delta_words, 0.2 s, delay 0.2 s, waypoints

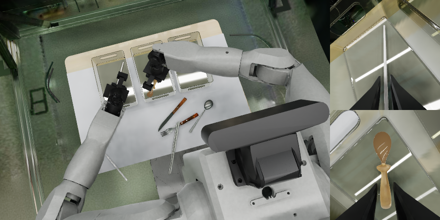R -50 1100 362, -9 98 -19, -91 0 42, 29. L -232 1102 338, -10 72 68, 91 34 -22, 17. Camera 1124, 0 98 19, 100 0 0

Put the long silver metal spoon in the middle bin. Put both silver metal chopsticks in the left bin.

R right 25 up 59 near 25 tipaway 0 open 1 L right 24 up 80 near 25 tipaway 0 open 1
